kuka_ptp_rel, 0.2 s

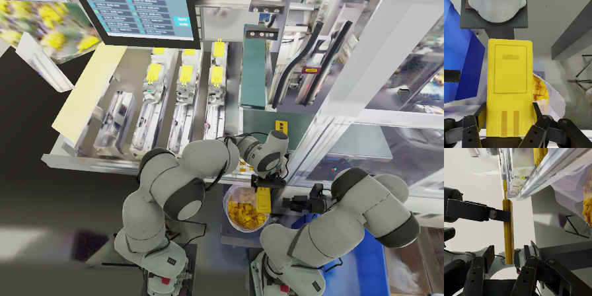R joints -52 21 -3 -141 40 82 -74, 261 -291 173, 7 99 -11, -11 -10 -99, 48. L joints -20 17 -31 -116 -4 119 132, 313 -192 170, -30 3 -95, 2 100 2, 70. Camera -86 3 1206, 52 2 -85, 6 -100 2

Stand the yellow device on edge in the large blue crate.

R: PTP_REL {A1 0.11, A2 0.01, A3 -0.12, A4 -0.01, A5 -0.05, A6 0.01, A7 -0.06}
R: GRIP(48.0)
L: PTP_REL {A1 0.00, A2 -0.07, A3 -0.05, A4 -0.20, A5 0.03, A6 0.43, A7 0.17}
L: GRIP(29.3)
